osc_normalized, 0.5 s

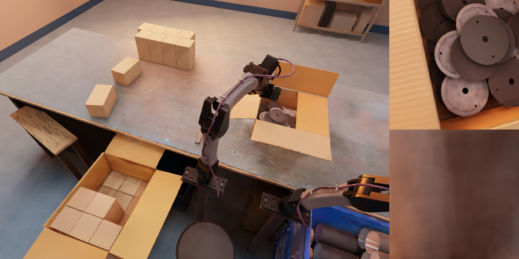R -109 -574 59, 4 -8 -100, -100 2 -4, 92. L 378 37 278, 55 -22 -80, -17 -97 15, 92. Camera -488 50 975, 60 23 -77, 36 -93 0

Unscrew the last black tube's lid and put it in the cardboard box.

[0.001, -0.044, -0.061, -0.001, -0.013, 0.004, -0.30, -0.002, 0.000, -0.001, -0.001, -0.004, 0.001, -1.00]
